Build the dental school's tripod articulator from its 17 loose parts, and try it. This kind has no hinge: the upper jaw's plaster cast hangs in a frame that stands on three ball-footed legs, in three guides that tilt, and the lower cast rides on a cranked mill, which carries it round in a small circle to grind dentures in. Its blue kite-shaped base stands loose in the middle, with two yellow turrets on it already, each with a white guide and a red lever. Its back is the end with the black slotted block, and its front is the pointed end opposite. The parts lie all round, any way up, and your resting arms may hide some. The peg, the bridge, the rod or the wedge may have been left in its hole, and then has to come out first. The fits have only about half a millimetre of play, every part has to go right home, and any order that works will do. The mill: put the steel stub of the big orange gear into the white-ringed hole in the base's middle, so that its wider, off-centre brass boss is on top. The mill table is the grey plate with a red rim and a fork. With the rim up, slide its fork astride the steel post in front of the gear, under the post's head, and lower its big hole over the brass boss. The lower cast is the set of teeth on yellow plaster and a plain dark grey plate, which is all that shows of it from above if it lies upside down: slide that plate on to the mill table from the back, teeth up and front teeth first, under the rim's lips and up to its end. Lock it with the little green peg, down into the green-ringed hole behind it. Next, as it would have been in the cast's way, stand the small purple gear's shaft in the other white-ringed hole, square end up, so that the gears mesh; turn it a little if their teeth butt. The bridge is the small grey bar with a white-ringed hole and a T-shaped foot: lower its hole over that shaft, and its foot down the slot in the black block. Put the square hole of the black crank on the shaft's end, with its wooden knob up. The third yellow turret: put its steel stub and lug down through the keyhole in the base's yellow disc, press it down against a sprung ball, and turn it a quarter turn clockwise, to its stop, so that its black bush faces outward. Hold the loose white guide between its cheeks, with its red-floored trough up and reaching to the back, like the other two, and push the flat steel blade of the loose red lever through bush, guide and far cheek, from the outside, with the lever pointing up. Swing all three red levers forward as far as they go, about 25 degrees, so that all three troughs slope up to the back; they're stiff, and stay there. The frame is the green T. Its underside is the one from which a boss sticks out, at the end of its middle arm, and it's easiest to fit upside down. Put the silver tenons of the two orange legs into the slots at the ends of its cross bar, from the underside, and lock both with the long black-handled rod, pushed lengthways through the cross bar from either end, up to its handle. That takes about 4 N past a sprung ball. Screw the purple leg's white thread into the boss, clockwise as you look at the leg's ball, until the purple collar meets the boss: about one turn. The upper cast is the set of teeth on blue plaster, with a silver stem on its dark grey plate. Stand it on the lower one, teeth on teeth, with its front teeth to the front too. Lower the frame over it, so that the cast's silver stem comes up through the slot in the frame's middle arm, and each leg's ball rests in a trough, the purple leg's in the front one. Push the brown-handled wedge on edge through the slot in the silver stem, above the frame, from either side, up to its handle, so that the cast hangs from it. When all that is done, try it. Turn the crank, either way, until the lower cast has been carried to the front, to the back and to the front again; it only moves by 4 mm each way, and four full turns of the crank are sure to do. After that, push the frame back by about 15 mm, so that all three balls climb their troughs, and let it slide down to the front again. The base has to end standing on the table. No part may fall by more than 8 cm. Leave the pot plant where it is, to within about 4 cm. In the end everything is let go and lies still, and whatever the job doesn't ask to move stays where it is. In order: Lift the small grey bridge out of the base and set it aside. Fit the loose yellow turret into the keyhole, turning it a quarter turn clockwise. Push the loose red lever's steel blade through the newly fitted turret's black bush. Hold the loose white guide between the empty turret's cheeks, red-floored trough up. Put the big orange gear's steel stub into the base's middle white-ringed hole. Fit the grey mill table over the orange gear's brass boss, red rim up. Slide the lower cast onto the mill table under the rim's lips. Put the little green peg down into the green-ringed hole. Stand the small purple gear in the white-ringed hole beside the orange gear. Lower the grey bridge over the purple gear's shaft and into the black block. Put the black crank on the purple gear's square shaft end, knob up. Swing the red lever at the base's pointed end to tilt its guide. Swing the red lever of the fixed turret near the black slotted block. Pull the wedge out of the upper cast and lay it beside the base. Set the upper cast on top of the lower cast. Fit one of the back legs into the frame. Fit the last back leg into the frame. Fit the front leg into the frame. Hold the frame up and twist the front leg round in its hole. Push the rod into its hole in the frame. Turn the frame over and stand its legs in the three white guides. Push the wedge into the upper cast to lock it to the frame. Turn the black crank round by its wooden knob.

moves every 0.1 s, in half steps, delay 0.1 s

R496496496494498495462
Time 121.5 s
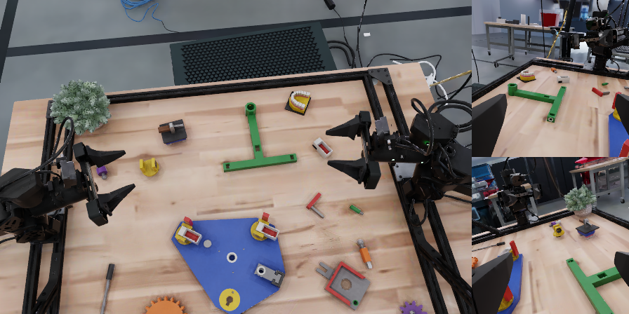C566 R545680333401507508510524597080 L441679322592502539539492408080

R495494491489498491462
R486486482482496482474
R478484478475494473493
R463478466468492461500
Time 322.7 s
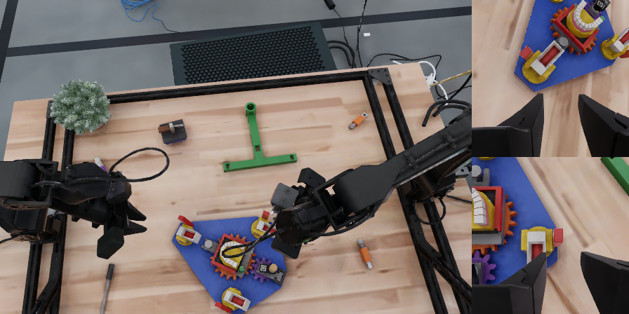C566 R518699302455587522542499591027 L448689293566574488522466409024

L465486486541538470500
L471490491537532474500
L477494494530526479500
L484498496522518484500
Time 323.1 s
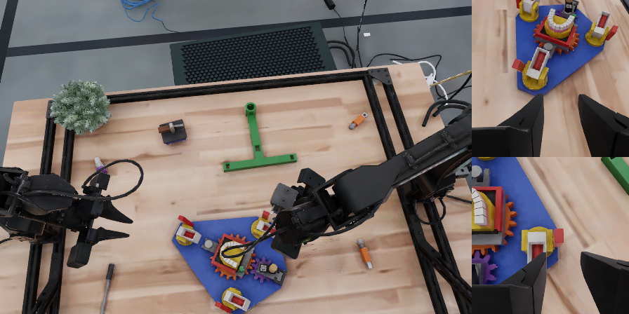C566 R518699302455587522542499591027 L441686291576564489494490401024

L488500495515512489500
L494500499507506495500
hold
hold
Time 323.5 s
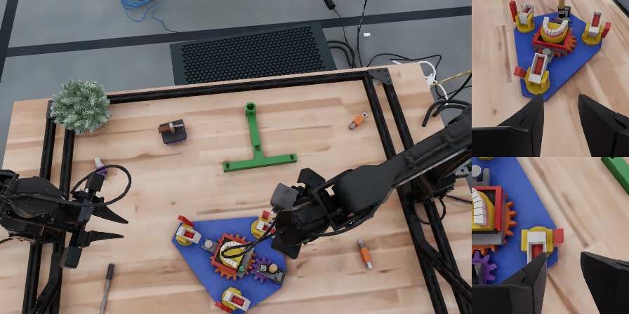C566 R518699302455587522542499591027 L440686290580559489486499401024

hold
hold
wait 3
R498504502
R496510502
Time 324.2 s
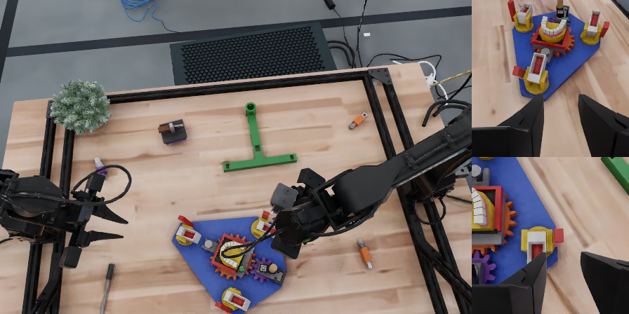C566 R518699302455587522542499591027 L439686290579560488486499401024

R490516503
R489518505
R489518505500500502500
R494512503
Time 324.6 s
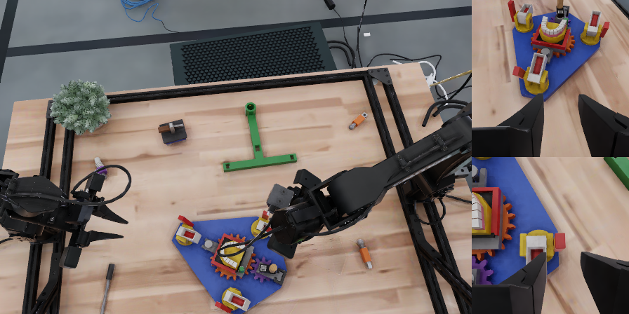C566 R516702303455587522542499591027 L439686290579559488486499401024

R494512501
R492510503
R493514505
R494512503
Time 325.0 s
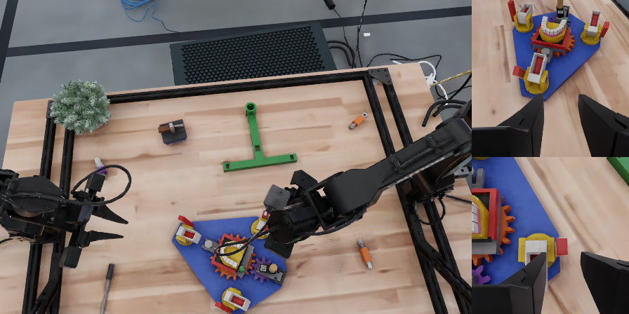C566 R514704303455586522542499591027 L439686290579559488486499401024

R494510501
R496510502
R496508504
R496506504
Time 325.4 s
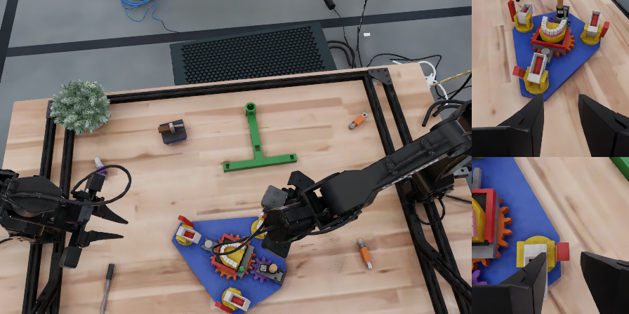C566 R513706304455586522542499591027 L439686290579559488486499401024

R496506502
R496508502
R496508502
R496508502
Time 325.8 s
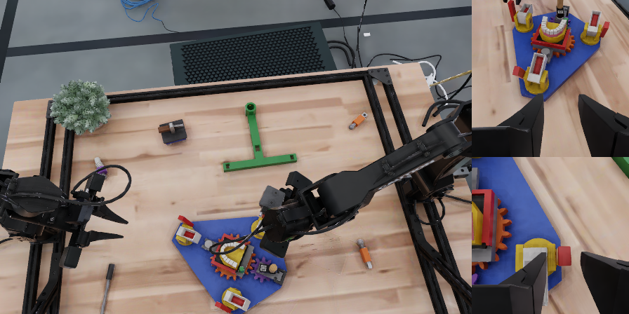C566 R512708304455586522542499591027 L439686290579559488486499401024

R496508504
R498508504
R496508504
R496508502
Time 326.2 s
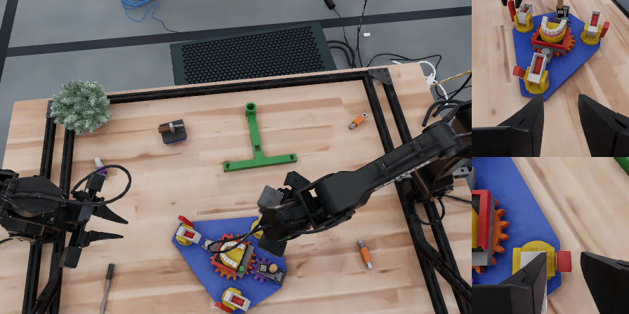C566 R512709304455586522542499591027 L439686290579559488486499401024

R498506500
R500502500500500502473
R500500502502500502473
R500500502500500500485
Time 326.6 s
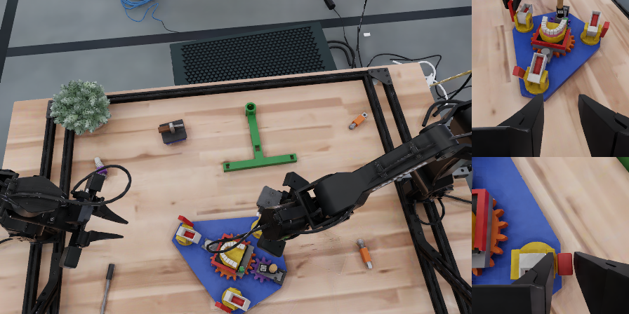C566 R511710304454586522542500591013 L439686290579559488486499401024

R500500502500500500491
R500498502500500500491
R500500500500500500491
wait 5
R498500502495500487491
R496502504490500475491
R494500501490500481491
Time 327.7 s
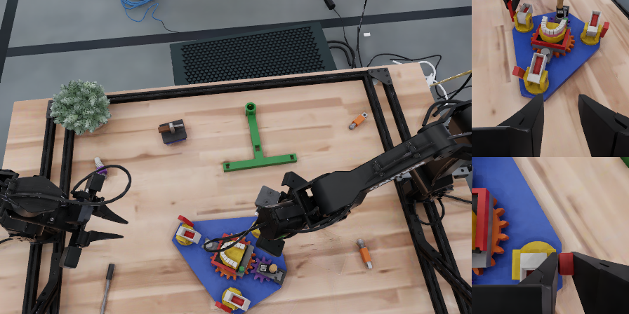C566 R511710305459589520542499591010 L439686290580559488486499401024

R496500502490500481491
R496502504488500475491
R494500501492500479491
R494500501492500479491
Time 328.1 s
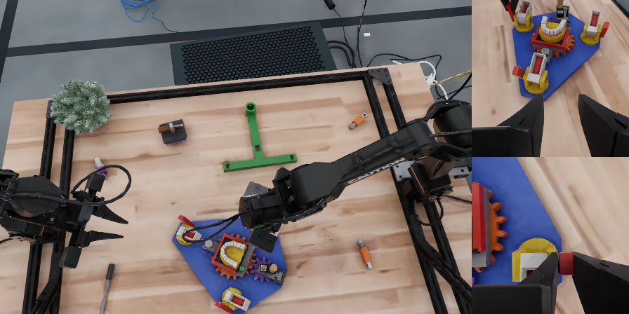C566 R510711305474596513542499591010 L439686290579559488486499401024

R494502501488500475491
R494502501490500481491
R494502501490500481491
R496502504488500475491
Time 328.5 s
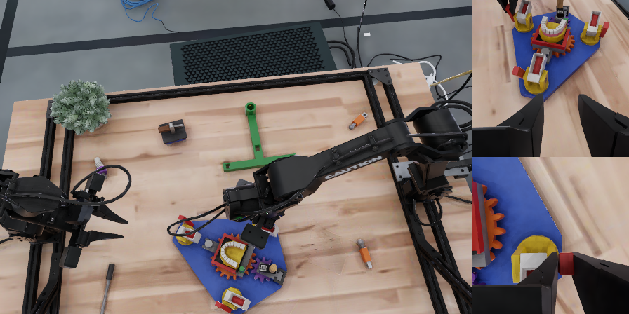C566 R509711305488599507542499591010 L439686290579559488486499401024

R494502501490500481491
R498500500497500492491
hold
hold
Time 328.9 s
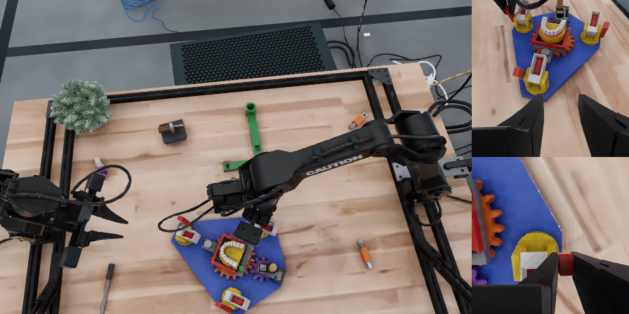C566 R509712305499600502542499591010 L439686290579559488486499401024

hold
hold
R500500500500500500514
R500500500500500500510
R500500500500500500507
